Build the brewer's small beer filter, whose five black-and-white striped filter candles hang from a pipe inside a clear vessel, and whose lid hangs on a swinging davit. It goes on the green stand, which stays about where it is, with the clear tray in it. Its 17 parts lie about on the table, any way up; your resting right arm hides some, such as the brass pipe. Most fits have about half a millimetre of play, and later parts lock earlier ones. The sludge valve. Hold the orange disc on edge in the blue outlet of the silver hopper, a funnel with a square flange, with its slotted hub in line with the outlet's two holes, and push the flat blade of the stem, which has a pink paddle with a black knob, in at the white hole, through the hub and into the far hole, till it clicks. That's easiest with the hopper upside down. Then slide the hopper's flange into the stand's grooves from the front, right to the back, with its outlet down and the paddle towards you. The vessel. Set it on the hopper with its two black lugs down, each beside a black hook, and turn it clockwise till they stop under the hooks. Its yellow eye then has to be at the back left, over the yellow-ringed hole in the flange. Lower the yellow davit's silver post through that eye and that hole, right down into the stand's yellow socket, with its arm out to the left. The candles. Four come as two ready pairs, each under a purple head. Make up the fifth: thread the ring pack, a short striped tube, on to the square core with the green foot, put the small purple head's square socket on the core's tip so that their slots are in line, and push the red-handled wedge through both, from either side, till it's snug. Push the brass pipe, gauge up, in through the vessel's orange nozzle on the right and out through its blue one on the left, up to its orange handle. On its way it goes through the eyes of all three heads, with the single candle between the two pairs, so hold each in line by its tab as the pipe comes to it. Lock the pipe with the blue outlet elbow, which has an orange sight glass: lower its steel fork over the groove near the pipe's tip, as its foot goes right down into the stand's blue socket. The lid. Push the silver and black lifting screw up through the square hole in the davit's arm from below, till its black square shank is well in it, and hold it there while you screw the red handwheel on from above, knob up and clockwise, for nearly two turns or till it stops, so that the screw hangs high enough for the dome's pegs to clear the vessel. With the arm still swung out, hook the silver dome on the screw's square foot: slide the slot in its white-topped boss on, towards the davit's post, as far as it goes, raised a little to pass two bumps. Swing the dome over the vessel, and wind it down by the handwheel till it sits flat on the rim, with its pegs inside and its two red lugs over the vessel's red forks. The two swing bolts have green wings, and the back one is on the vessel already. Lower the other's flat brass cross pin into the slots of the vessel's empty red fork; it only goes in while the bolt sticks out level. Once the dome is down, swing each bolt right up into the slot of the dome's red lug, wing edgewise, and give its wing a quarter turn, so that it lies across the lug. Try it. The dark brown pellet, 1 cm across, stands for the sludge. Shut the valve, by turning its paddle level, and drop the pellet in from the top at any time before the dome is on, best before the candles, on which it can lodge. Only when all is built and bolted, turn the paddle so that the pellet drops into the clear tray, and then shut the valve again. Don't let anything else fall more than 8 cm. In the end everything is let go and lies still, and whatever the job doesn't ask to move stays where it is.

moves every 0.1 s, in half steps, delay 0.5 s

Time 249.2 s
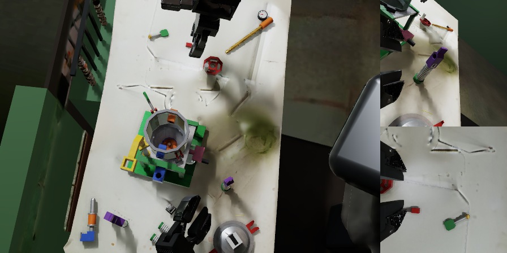C573 R500758388477597498508504600032e580655404 L507758277545542579546564439030e517687183

R496508518502504495500
R497506515502502495500
R497506517501502493500
R496506513500502496500
